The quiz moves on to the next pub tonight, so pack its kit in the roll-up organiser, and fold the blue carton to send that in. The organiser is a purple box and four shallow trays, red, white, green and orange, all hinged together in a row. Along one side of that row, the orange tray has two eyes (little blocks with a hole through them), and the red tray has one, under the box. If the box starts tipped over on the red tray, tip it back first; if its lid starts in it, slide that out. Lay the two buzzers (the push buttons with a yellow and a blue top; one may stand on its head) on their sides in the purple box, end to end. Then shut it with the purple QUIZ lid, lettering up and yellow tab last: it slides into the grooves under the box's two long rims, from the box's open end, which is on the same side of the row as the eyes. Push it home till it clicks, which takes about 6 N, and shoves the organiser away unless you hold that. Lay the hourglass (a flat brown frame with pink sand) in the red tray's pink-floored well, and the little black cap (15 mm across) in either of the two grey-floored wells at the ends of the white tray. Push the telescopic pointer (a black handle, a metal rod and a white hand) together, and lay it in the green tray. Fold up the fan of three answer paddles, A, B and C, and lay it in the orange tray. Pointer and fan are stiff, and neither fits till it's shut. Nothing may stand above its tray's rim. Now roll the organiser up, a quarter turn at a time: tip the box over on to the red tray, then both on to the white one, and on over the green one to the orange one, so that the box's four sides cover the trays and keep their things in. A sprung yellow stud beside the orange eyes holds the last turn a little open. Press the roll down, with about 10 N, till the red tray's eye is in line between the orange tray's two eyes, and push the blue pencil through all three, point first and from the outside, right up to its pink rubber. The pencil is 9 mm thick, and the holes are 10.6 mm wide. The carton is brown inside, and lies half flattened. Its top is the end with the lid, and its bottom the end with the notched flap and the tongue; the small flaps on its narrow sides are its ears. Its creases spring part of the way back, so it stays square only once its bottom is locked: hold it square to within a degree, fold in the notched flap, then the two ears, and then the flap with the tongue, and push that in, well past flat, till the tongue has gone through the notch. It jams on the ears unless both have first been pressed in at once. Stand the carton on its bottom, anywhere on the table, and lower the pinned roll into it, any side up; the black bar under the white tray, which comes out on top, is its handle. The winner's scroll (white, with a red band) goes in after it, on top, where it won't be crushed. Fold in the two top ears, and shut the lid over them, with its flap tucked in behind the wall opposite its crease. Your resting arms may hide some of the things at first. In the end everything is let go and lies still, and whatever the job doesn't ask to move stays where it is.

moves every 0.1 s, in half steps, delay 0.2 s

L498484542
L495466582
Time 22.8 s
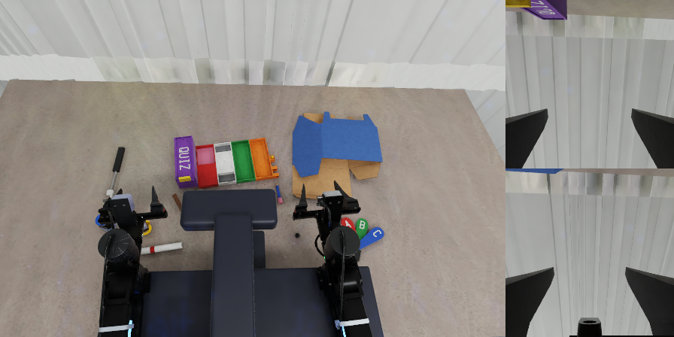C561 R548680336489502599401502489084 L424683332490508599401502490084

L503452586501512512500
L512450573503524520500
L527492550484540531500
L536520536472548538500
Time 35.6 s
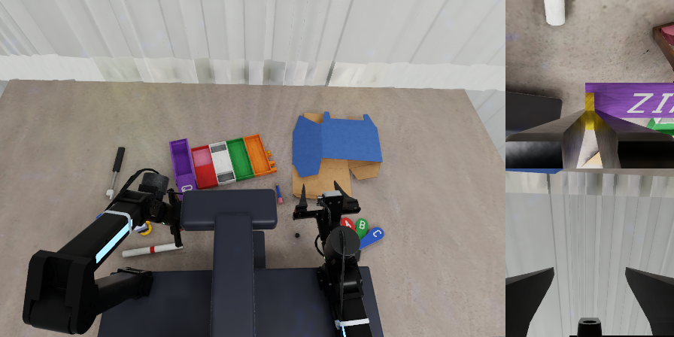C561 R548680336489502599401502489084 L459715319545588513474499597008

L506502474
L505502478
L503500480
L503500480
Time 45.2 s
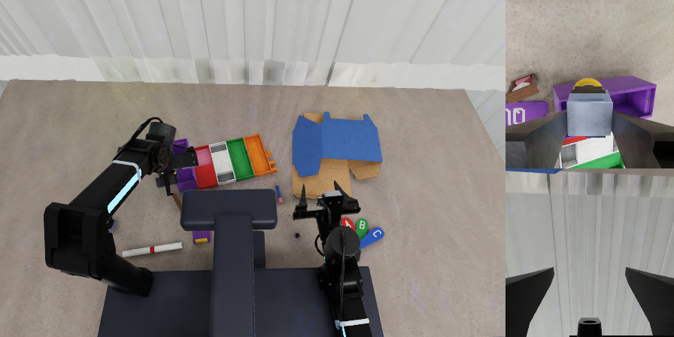C561 R548680336489502599401502489084 L438701357489593536476463590039

L518496541514498503490
L516494537512498501490
L512494533510498501490
L510494529510498501490
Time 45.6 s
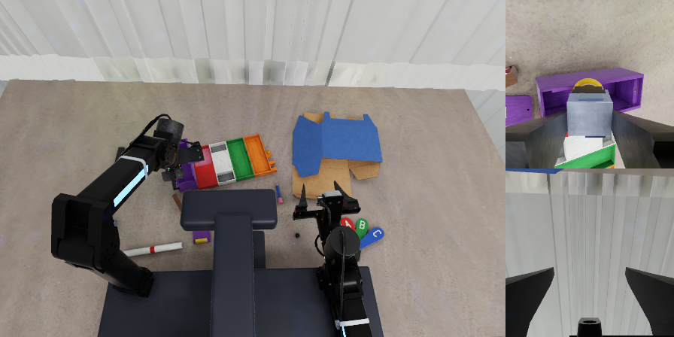C561 R548680336489502599401502489084 L441701363487591540477458588039

L508494527510498501490
L509494525510498501490
L509492525510498501490
L509494525508498500490
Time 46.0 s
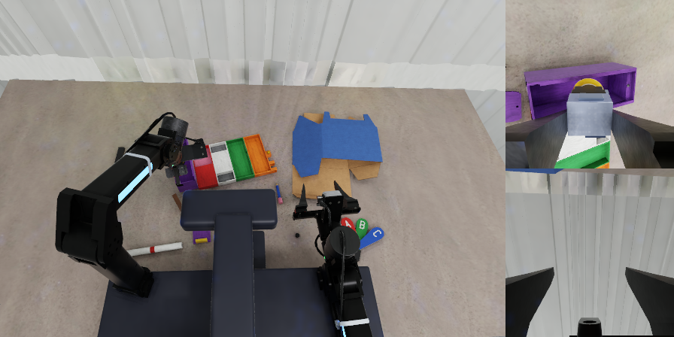C561 R548680336489502599401502489084 L442700366487589544478454586039

L505494520508498500490
L503494514506498498490
L501494510
L502496508
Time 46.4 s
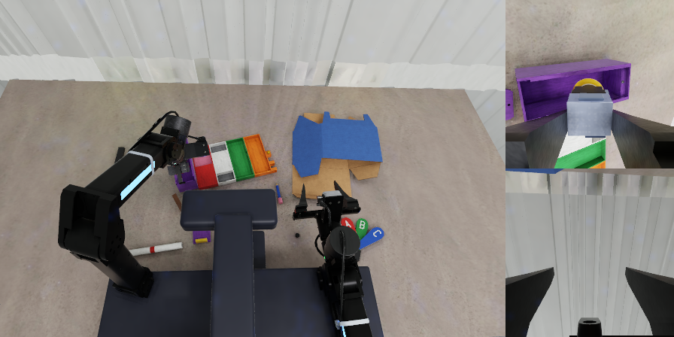C561 R548680336489502599401502489084 L443700368486588545478453585039

L500496508
L500494508
L500496506
L500498504
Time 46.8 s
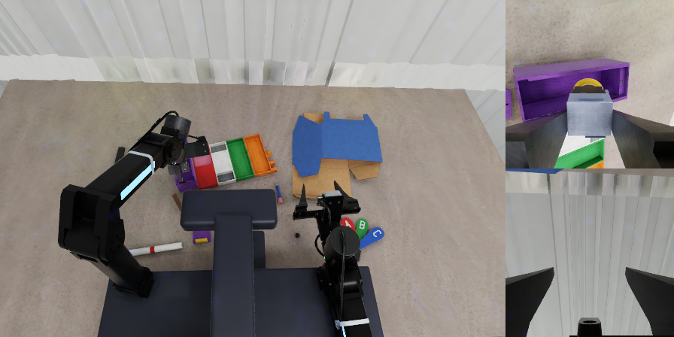C561 R548680336489502599401502489084 L443700369486588546478452585039

L500498504
hold
hold
hold
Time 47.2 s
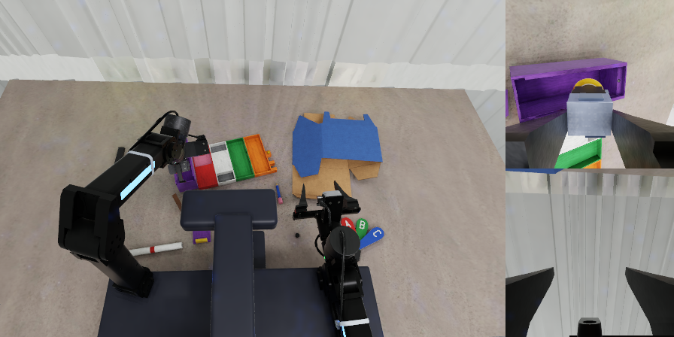C561 R548680336489502599401502489084 L443700369486587547477451584039

L502514500504500502490
L506528500508500502490
L506544500508500504490
L504550504510500503490
L500554504508500502490
L500552504506500502490
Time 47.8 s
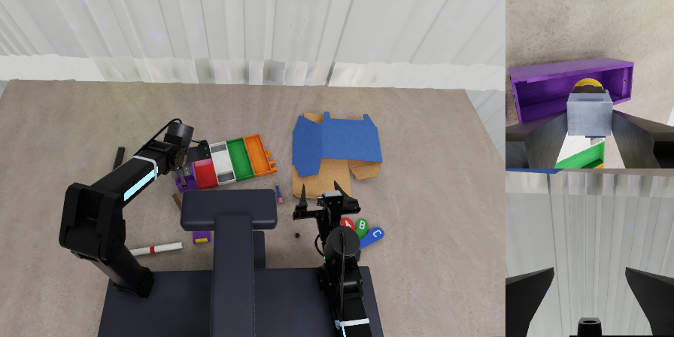C561 R548680336489502599401502489084 L444707369485585550478447582039

L502548506
L502544504
L500530504
L500514500
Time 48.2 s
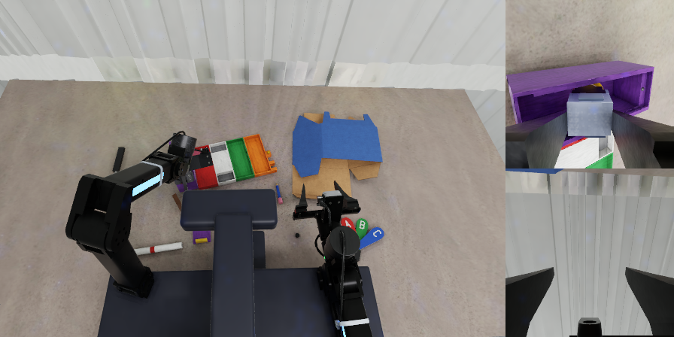C561 R548680336489502599401502489084 L444716369485584552478446581039

L500504498
L500504494
L500504494
L502502494500500500514
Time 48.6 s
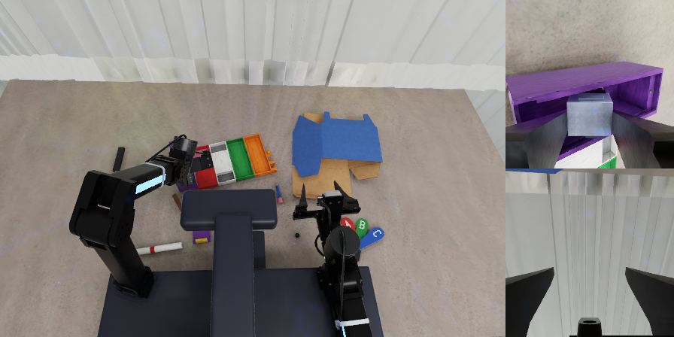C561 R548680336489502599401502489084 L444718369485584553478445581039

L500502496500500500509
L503500488500500500507
L505502480
L505502476
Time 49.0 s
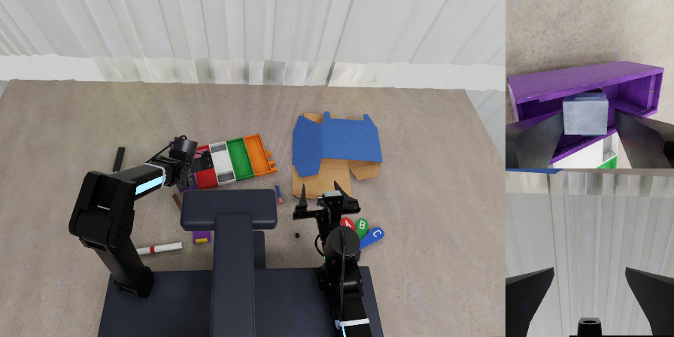C561 R548680336489502599401502489084 L444718369485583553478445580048

L505504478
L503504482
L503504482
L503502480
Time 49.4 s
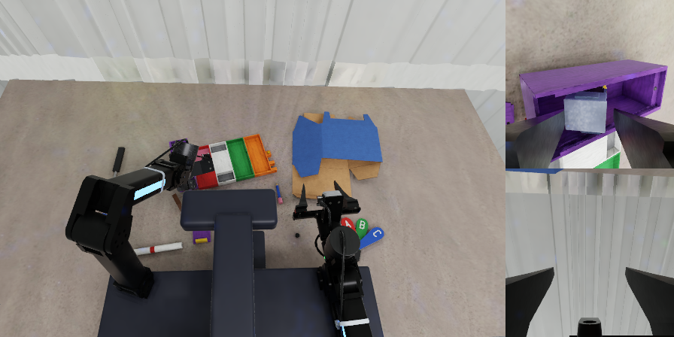C561 R548680336489502599401502489084 L445717366485583553478445580048

L503504480
L501504486
L499506490
L499508490
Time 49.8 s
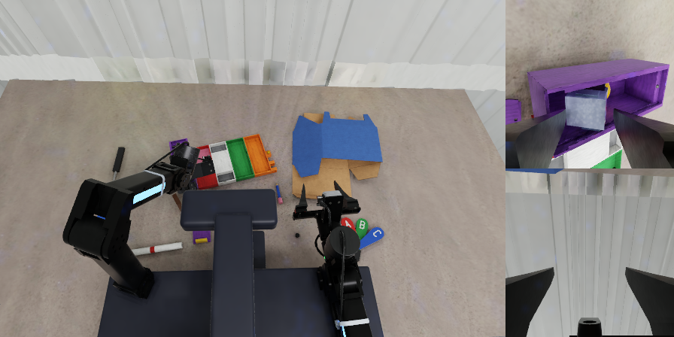C561 R548680336489502599401502489084 L446717364485583554478444580048

L501508490
L501508490
L501508490
L498508492
L498506492
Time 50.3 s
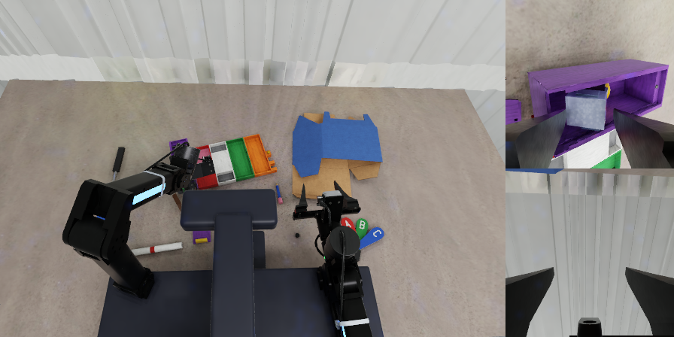C561 R548680336489502599401502489084 L446717364484583554478444580047

L498506492
L498506492
L498506494
L498506494
L500504496
L500504496
L500504496
L498504496
L500504496
L500504496
L500504496
L500504496
L500502496
L500502498
L505466478
L510428461
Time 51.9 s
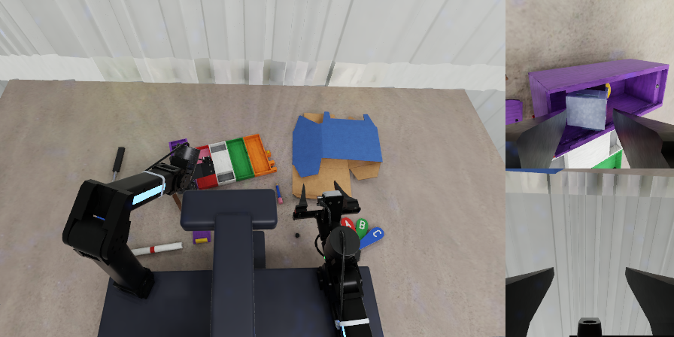C561 R548680336489502599401502489084 L446717364484583554478444580046

L487426457496500498500
L460440472496496494500
L464462496502496496500
L464478498500500496500
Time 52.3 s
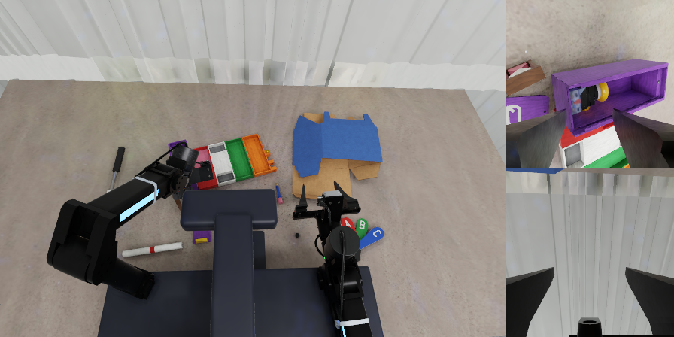C561 R548680336489502599401502489084 L444710354484587547479451585046

L454488495498502492500
L440490490496500492500
L440492490496502494507
L441494488496502494507
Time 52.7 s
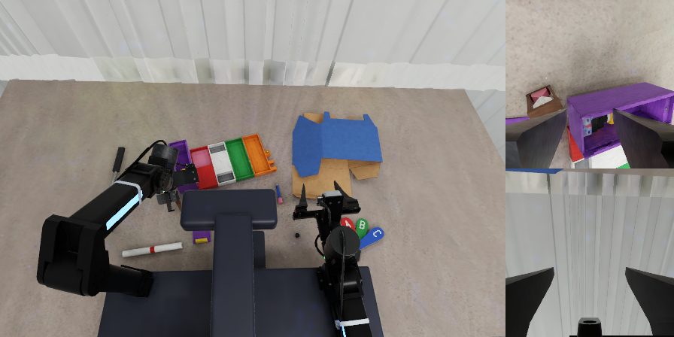C561 R548680336489502599401502489084 L433710347486592537476461589046

L438494490496502494500
L438494490496504494500
L436494490496504496500
L434494490496504498500
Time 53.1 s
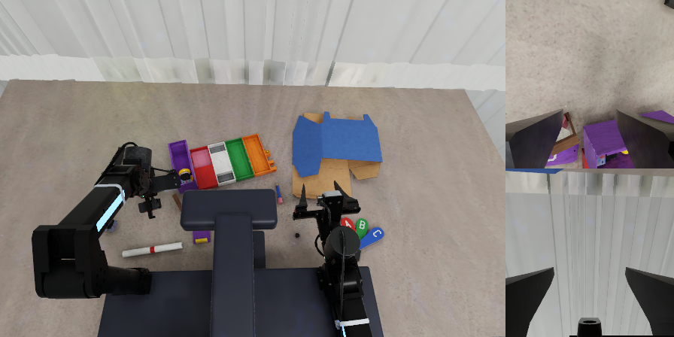C561 R548680336489502599401502489084 L423712341490596527474471592053

L432494492496504498507
L430494492494504498507
L432494492494504498500
L428496490494504498500
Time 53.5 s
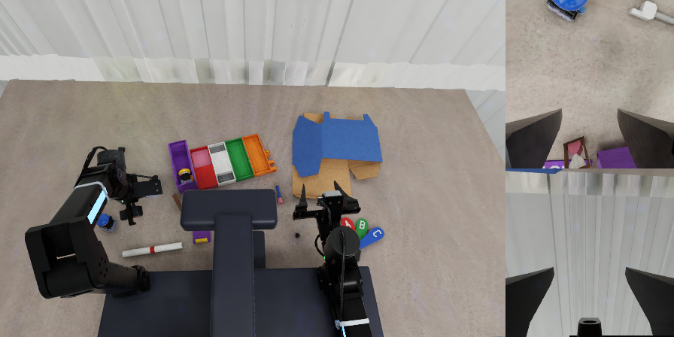C561 R548680336489502599401502489084 L410714333495599515472484595059

L429498488494504500500
L430498490496504500500
L450494499
L456494503502504504505
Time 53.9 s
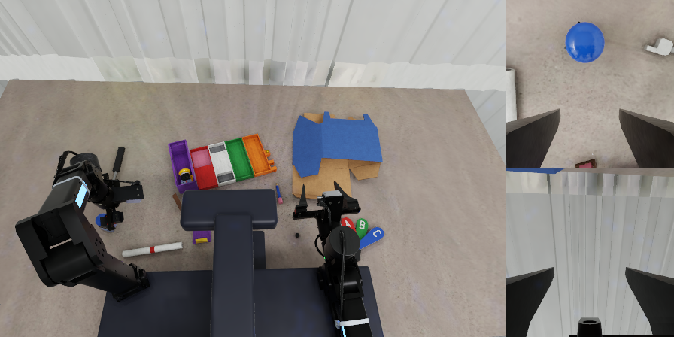C561 R548680336489502599401502489084 L400715328499600506472494596059

L458494505502502504505
L456494505502502504500
L460494506502502506500
L463494508504502506500
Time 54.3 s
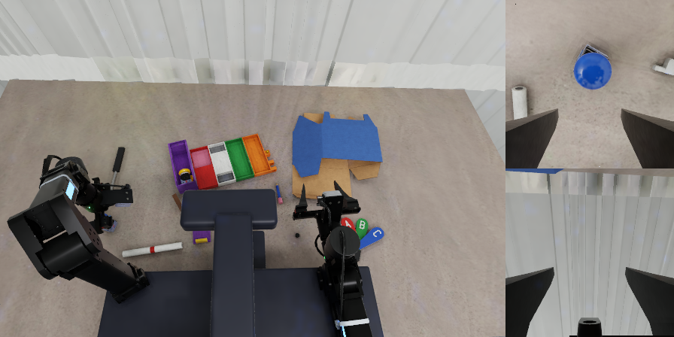C561 R548680336489502599401502489084 L394716324502600501472499596063

L465494508504502506500
L467492508504500508500
L467492508504500508500
L467492508504500508500
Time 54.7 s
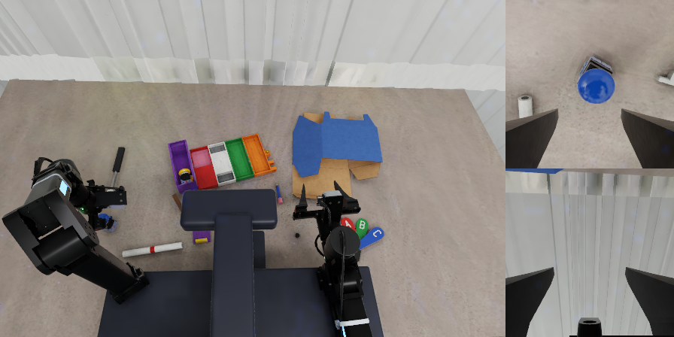C561 R548680336489502599401502489084 L390717322503600498473502596063

L467494508504502508500
L473492512506502508500
L477492515506502508500
L479490515506500508500
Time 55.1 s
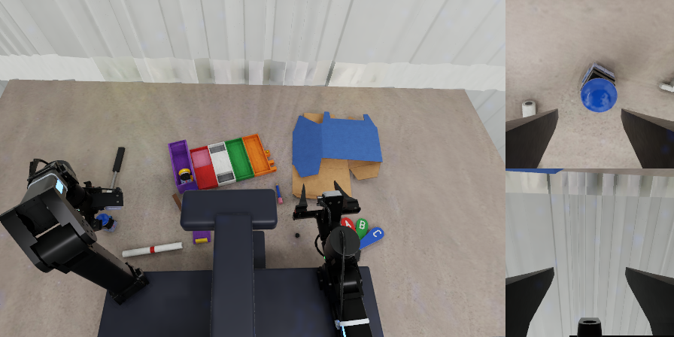C561 R548680336489502599401502489084 L388717321504600496473505596063

L481490515506500508500
L481490515508500508500
L479492515507500510500
L483494513506500508500
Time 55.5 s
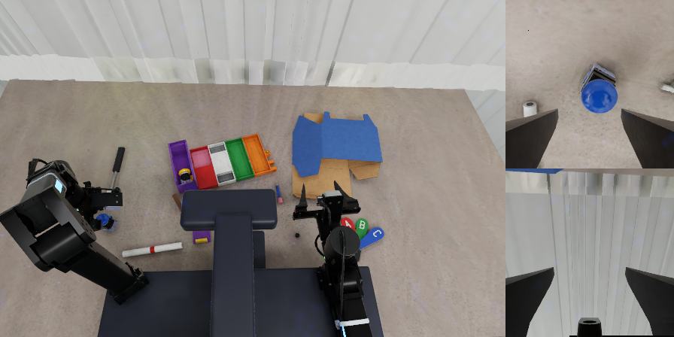C561 R548680336489502599401502489084 L388717321504600496473504596063

L489496509504500504500
L496498506
hold
hold
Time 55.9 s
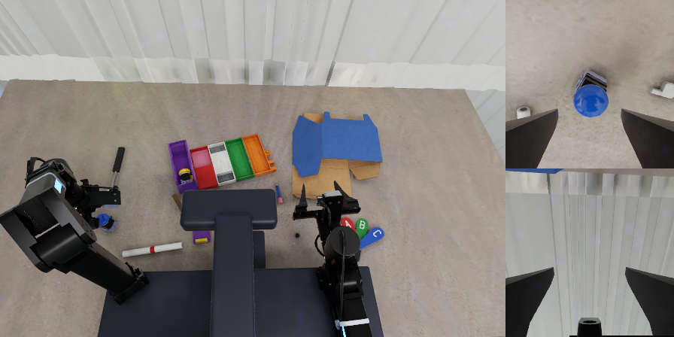C561 R548680336489502599401502489084 L385716323500600499473501596063

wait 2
L498516500500498500500
L494532498500494500500
L496544496
L498542498
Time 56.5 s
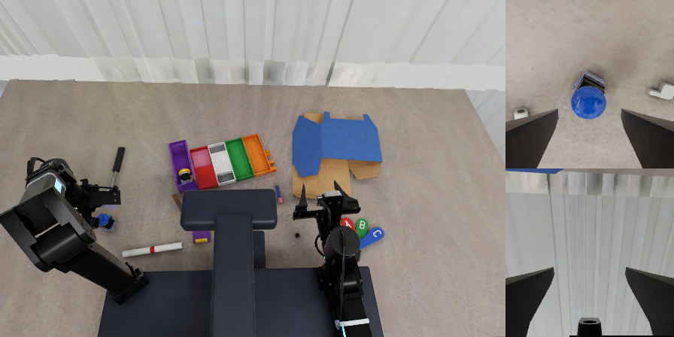C561 R548680336489502599401502489084 L385718323500600499473501596063

L500526500502498500460
L500510500502498500460
L500502500500498500460
L502502500500498500461
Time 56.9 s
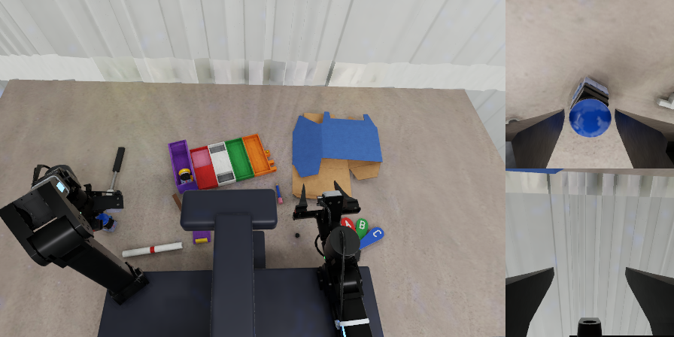C561 R548680336489502599401502489084 L385724323500600499472501596046

L502502500500498500461
L502502500500498500461
L515472513504498502490
L527440526510498505490
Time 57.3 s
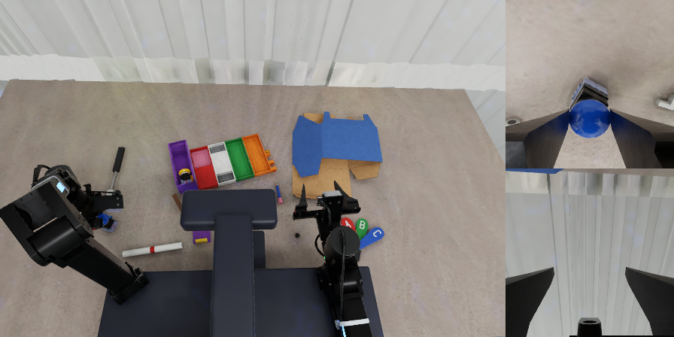C561 R548680336489502599401502489084 L384724323500600499471500596040

L542440539516498505490
L551460545518498505490
L557476547518498505490
L553474553520496505490
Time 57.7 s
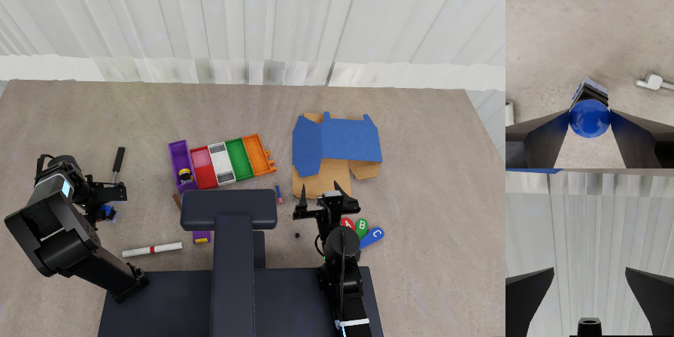C561 R548680336489502599401502489084 L390716328496600506472493596040

L551472555522496507490
L549472553520496507490
L547472553520496507490
L545470555520494507490
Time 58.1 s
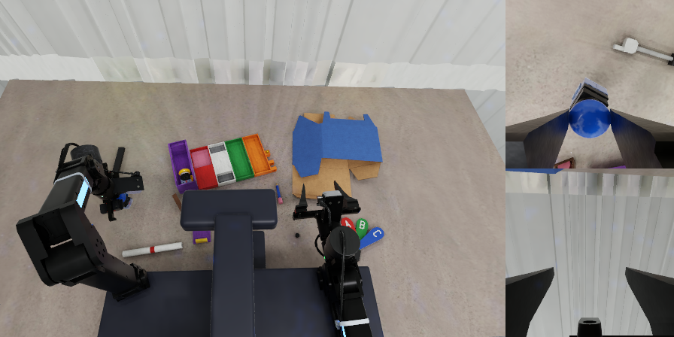C561 R548680336489502599401502489084 L401711337492598518473481594040

L545468557520496507490
L545468557520496507490
L545468557518496507490
L545468557518496505490
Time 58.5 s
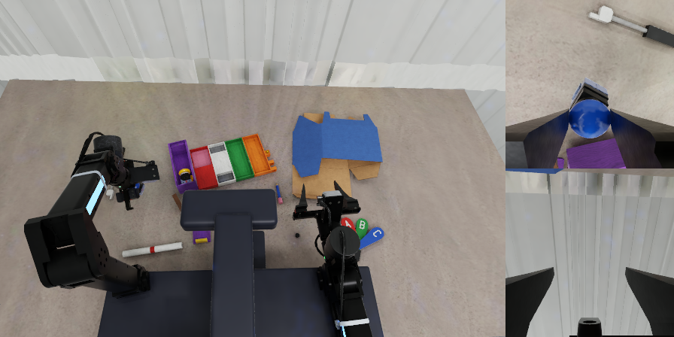C561 R548680336489502599401502489084 L410707346489596527474471592040

L547472559518496505490
L546476561518496505490
L546476561518496505490
L548478561518496503490
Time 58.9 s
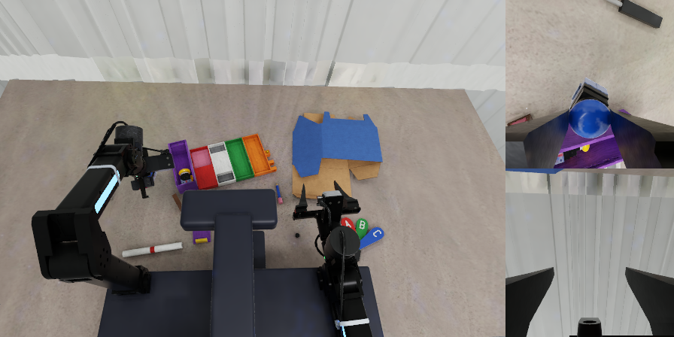C561 R548680336489502599401502489084 L421702357486592536475461589040

L548480561518496503490
L547482559518498503490
L528486542514496503490
L522488535512496501490
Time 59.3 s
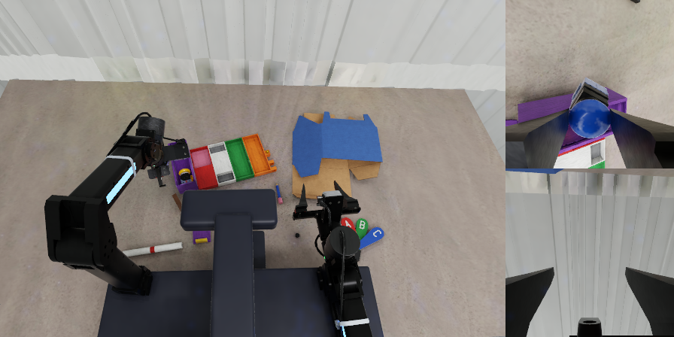C561 R548680336489502599401502489084 L431700367484589543476454586040

L520490535510496501490
L524490535510498501490
L520490531510498501490
L514490527510498501490
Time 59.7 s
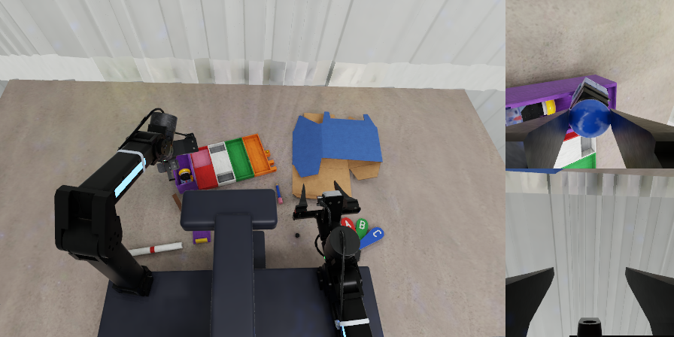C561 R548680336489502599401502489084 L436700372484587546476451584040

L511490525508498500490
L509490523508498500490
L509490523508498500490
L511492523508498500490
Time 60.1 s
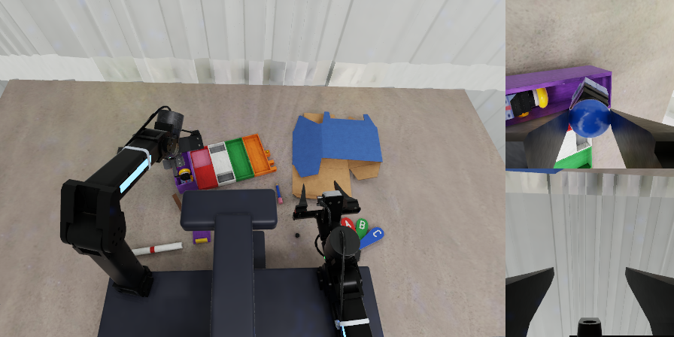C561 R548680336489502599401502489084 L439700374484586548476450583040

L511490523508498500490
L505490516508498500490
L499490514506498500490
L497492512506496500490
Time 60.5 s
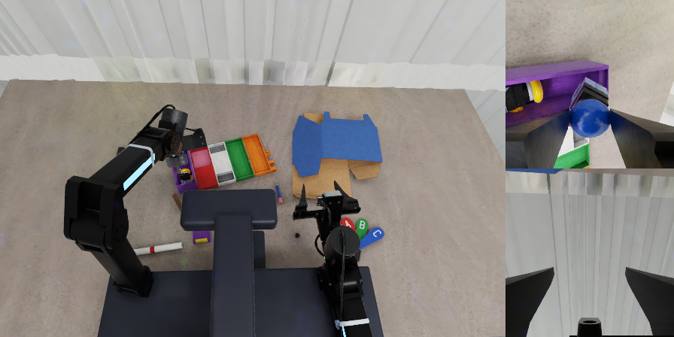C561 R548680336489502599401502489084 L441700376484586549477449583040

L497492510506496500490
L497492510506498502490
L497492510
L500494508
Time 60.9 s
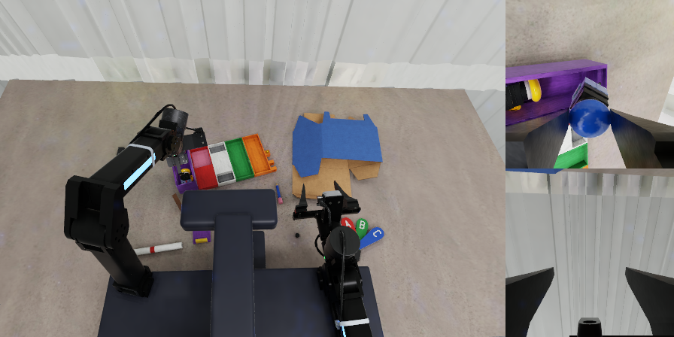C561 R548680336489502599401502489084 L441699376484585550476448582040

L500496504
hold
hold
hold
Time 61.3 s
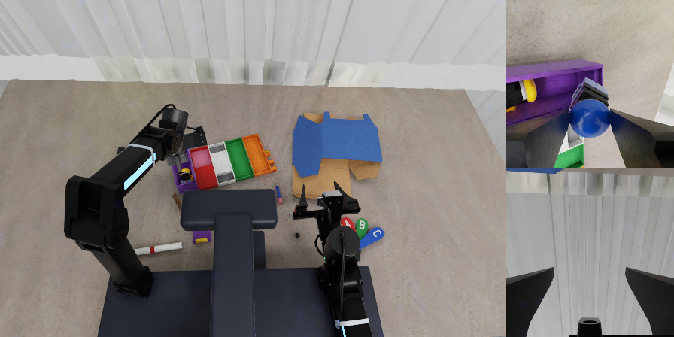C561 R548680336489502599401502489084 L440699377483584551476446581040

hold
L498500500502488492490
L496502498507476484490
L496504496509468481490
L494506496509466479490
L496524498511478487490
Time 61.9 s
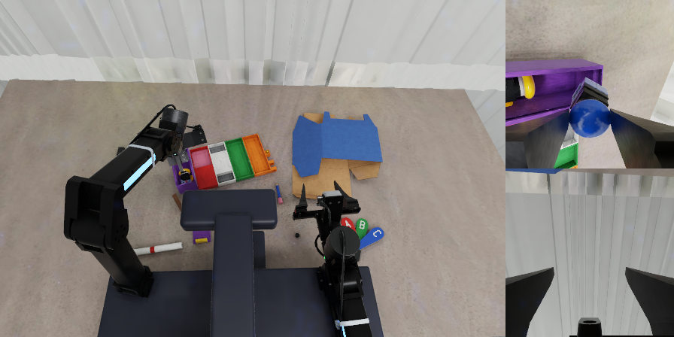C561 R548680336489502599401502489084 L440699377483584552464446576040

L498540498512488495490
L500550500512496501490
L502548504514498503490
L500548506514498503490
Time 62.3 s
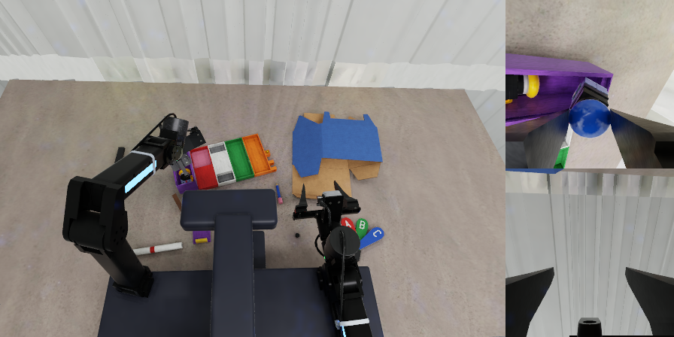C561 R548680336489502599401502489084 L440705376482582555455444570040

L498546508512498503490
L495542518508500500490
L492540526
L495524516
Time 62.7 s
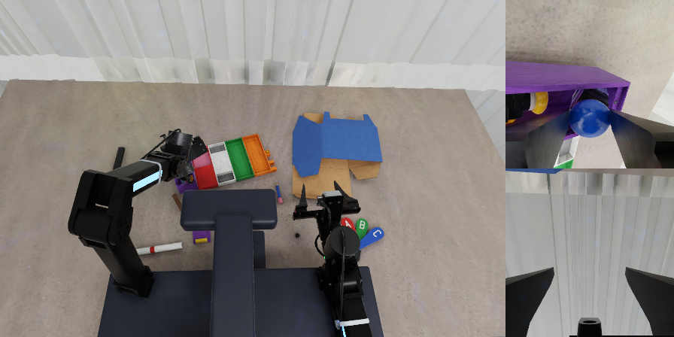C561 R548680336489502599401502489084 L440715377480578560456438565040

L500510506
L500504500
L500504498
L500504498500500500514
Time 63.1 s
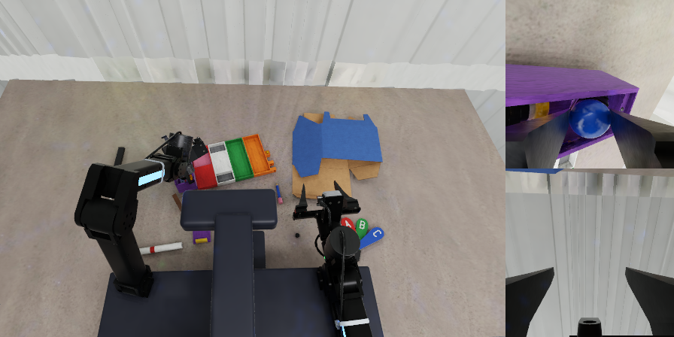C561 R548680336489502599401502489084 L439718378480577561456438565040

L500504496500500500508
L503504490500500498506
L503504482
L505502480
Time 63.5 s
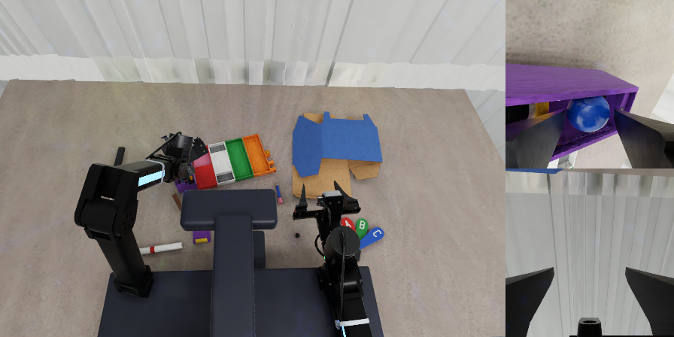C561 R548680336489502599401502489084 L439718378480577561456437564049

L507500480
L507488476
L506476472
L505472476496506506500
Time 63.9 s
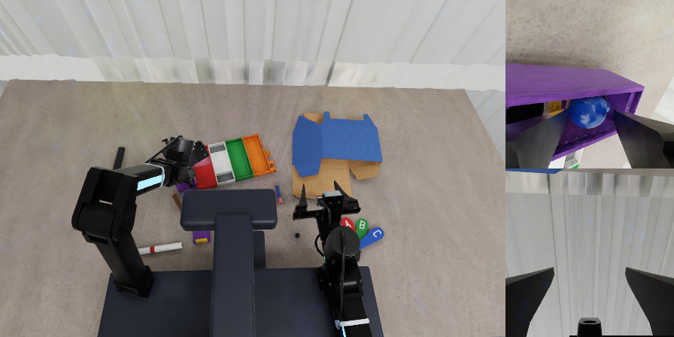C561 R548680336489502599401502489084 L441717375481577561456438565048

L503478480489512511500
L502486492485524521500
L500488502482534527500
L500496502487526519500
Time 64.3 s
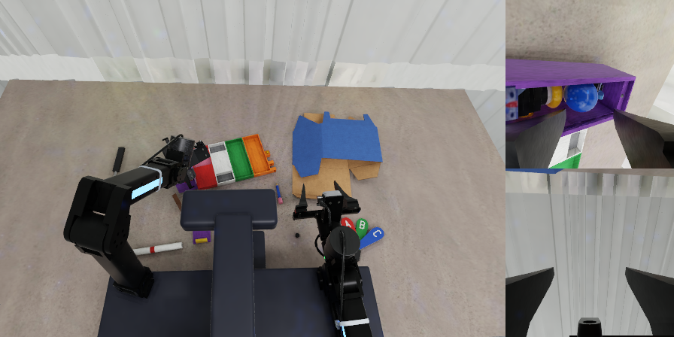C561 R548680336489502599401502489084 L442712372481577561462437568048

L498504496489512509500
L498508494494504504500
L498508494
L500506496
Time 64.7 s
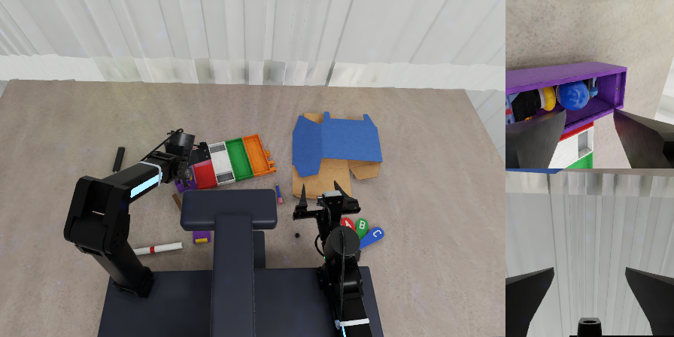C561 R548680336489502599401502489084 L442710373480578559477438575048

L500506496
L498506496
L500504496
L500504496
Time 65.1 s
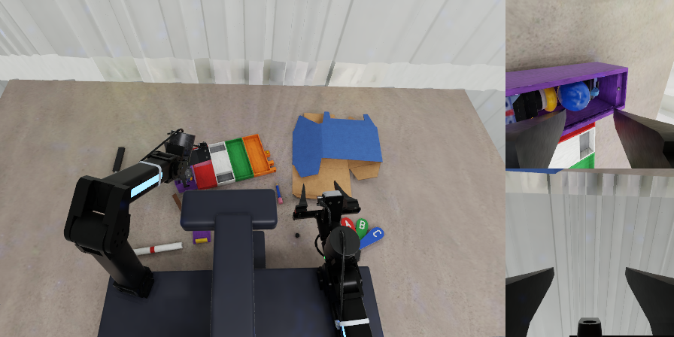C561 R548680336489502599401502489084 L442710373480579559478438575048

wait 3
L497510510
L493520522500502498500
L492520530
L494510532504504498500
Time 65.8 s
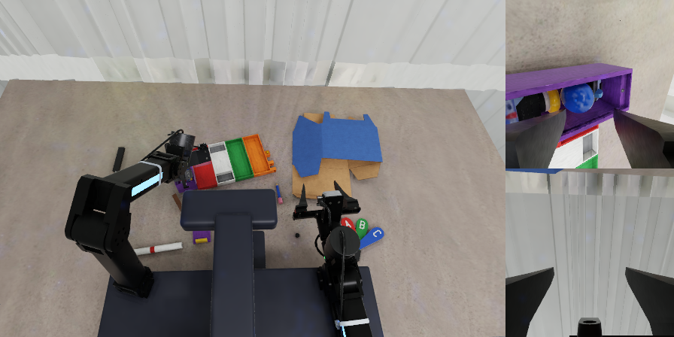C561 R548680336489502599401502489084 L441713374481580557478440577048

L499502524
L499502520
L497502520
L495502522
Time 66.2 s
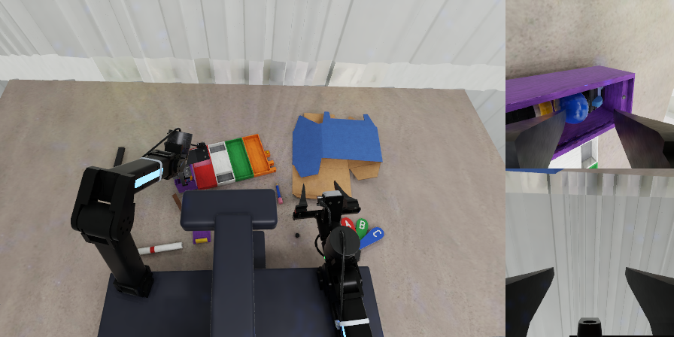C561 R548680336489502599401502489084 L440715377482580557479440577048

L497498516
L499500516
L499504516
L497506518
